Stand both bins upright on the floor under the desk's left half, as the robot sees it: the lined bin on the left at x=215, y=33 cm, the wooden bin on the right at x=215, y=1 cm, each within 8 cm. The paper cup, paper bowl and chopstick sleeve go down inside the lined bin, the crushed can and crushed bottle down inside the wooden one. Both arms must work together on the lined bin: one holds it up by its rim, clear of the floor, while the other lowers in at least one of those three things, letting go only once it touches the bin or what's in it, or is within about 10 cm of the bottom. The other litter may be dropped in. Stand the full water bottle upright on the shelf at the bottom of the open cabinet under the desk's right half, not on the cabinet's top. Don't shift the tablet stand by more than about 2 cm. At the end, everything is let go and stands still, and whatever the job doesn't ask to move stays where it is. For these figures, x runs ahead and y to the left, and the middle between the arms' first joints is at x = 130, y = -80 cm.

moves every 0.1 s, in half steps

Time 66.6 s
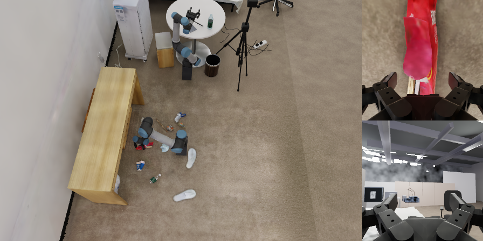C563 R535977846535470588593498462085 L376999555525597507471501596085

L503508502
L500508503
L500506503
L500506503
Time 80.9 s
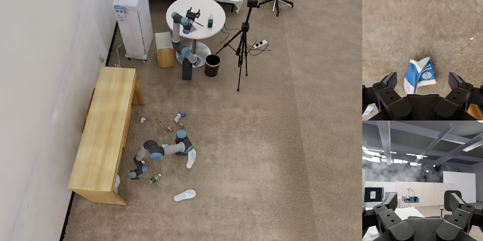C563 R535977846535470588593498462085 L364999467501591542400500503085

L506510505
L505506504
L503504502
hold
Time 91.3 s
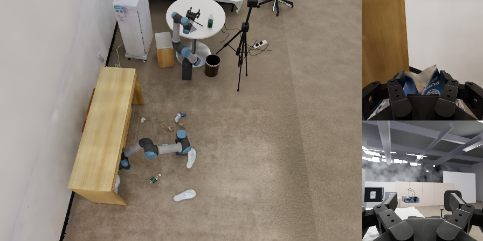C563 R535977846535470588593498462085 L283999426415526453451499587056

L498514503
L499512502
L502508501
L502506501
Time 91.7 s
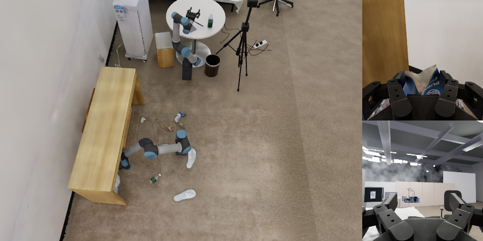C563 R535977846535470588593498462085 L283999426416526453452499587056

L500506500
hold
hold
hold
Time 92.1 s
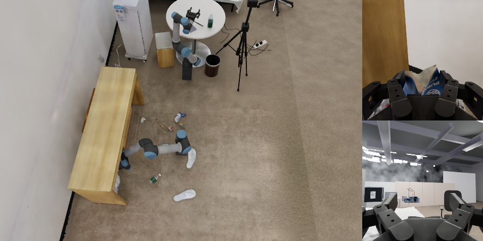C563 R535977846535470588593498462085 L283999426416526453452499587056

hold
L498546499
L498632499
L502668501
L502610501
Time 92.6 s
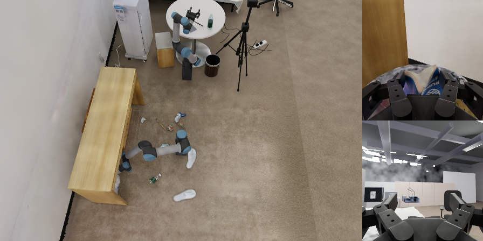C563 R535977846535470588593498462085 L283999426416527453452500587056

L502532501
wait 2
L498496499
L498496499
hold
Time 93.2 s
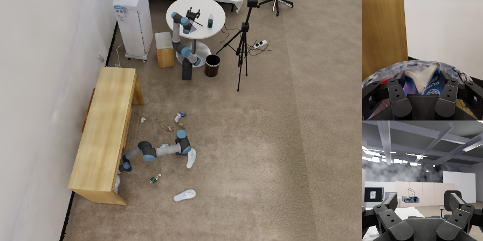C563 R535977846535470588593498462085 L283999426416526453452500587056

hold
hold
L500498500499500502530
L500498500500500500530
L500498500500500500530
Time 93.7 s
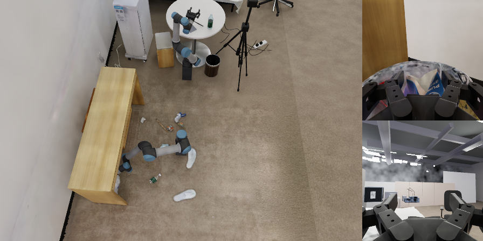C563 R535977846535470588593498462085 L283999426415526453452500587062

L500500500498500499523
L500496500499500502512
hold
hold
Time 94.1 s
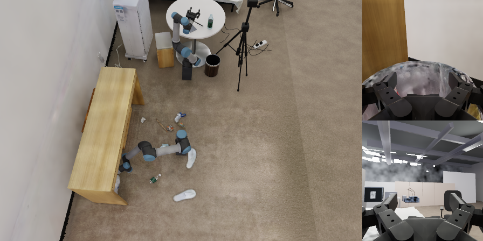C563 R535977846535470588593498462085 L283999426415526453451500587085

hold
hold
R530524527488504506500
R606596593457510521500
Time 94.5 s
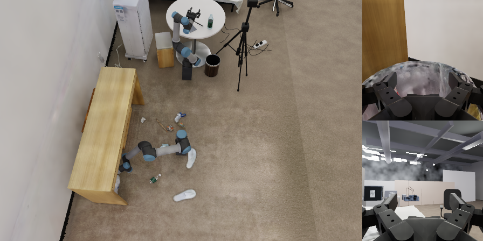C563 R536977847536471589593498462085 L283999426415526453451500587085

R686698659419514540500
R644662621436508530500
R642704611424504536500
R629738595410500541500
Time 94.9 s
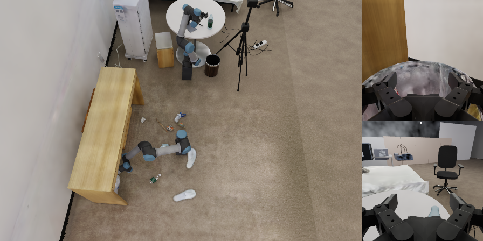C563 R561999869542515589590499457085 L283999426415526453451500587085

R610708580421500536500
R568666542439494529500
R537612520459494522500
R531592515467496518500
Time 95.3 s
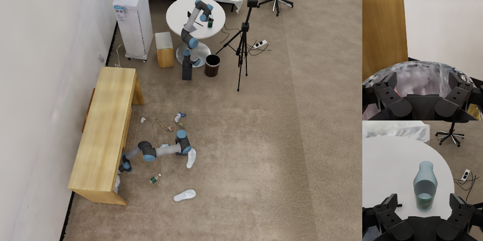C563 R579999881530565569592500460085 L283999426415526453451500587085

R508522503492498504500
hold
hold
hold
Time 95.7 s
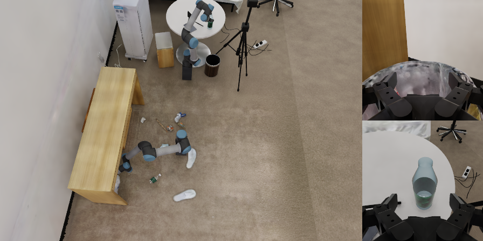C563 R580999882529567569592500460085 L283999426415526453451500587085

hold
R506508509
R510516517
R511522523
R509522522
